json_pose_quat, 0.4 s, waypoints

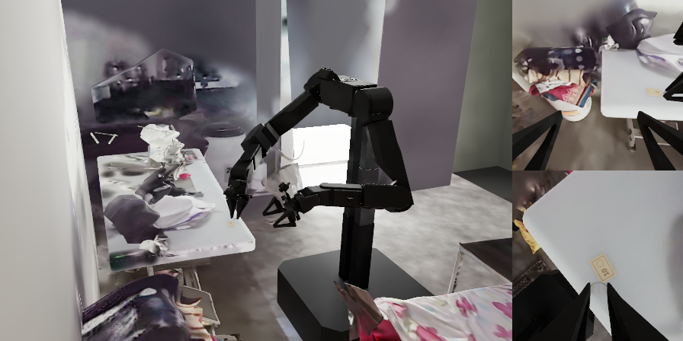R 523 107 28, 26 32 -91, 77 -63 -1, 21. L 438 274 79, 92 1 -38, 1 -100 0, 99. Camera 972 1636 798, -31 -89 -34, -94 33 0
{"right": {"position": [0.523, 0.107, 0.028], "rotation": [0.094, -0.883, -0.417, -0.191], "gripper": 0.021}, "left": {"position": [0.438, 0.274, 0.079], "rotation": [0.004, -0.831, -0.005, -0.557], "gripper": 0.099}}

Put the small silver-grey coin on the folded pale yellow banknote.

{"right": {"position": [0.535, 0.109, 0.044], "rotation": [0.090, -0.881, -0.417, -0.204], "gripper": 0.011}, "left": {"rotation": [0.004, -0.831, -0.003, -0.557], "gripper": 0.100}}
